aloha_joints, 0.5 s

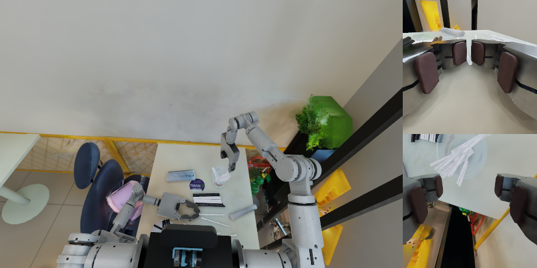R joints 27 94 115 41 -27 75 -93, 594 -208 257, 10 -8 -99, 92 39 6, 101. L joints -94 -90 103 -77 -85 87 100, 320 -33 18, -18 -98 -10, -98 19 -5, 16. Camera -53 -19 1335, 64 0 -77, 4 -100 3
[-1.641, -1.569, 1.800, -1.337, -1.488, 1.517, 1.747, 0.16, 0.469, 1.645, 2.009, 0.713, -0.473, 1.307, -1.629, 1.00]

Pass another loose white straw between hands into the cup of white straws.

[-1.619, -1.558, 1.806, -1.454, -1.487, 1.518, 1.653, 0.16, 0.469, 1.645, 2.009, 0.713, -0.473, 1.307, -1.629, 1.00]
